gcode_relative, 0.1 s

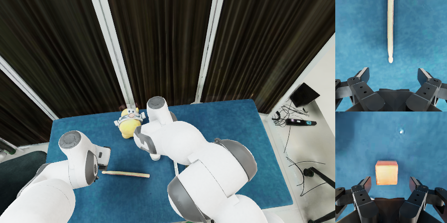R 513 4 50, -1 -4 -100, 18 -98 3, 68. L 348 293 134, 0 0 -100, -99 15 0, 85. Camera 66 -2 1110, 49 -3 -87, -7 -100 -1

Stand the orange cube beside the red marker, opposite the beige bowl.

T1 G91 G1 X-0.1 Y0.0 Z-2.6 A0.0 B0.2 C0.1 S67.9
T2 G91 G1 X0.0 Y0.0 Z0.0 A0.0 B0.0 C0.0 S85.0
